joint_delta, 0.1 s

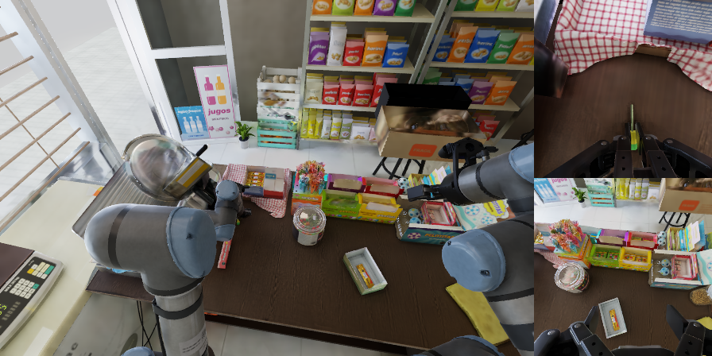R joints -71 -52 -112 -77 83 16, 371 -393 425, 49 3 -87, 0 -100 -3, 88. L joints -94 -114 -118 -21 92 -8, 579 172 22, 30 2 -96, 6 -100 0, 11. Camera -68 0 957, 69 4 -72, 3 -100 -2

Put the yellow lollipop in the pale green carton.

L493517499483500498490
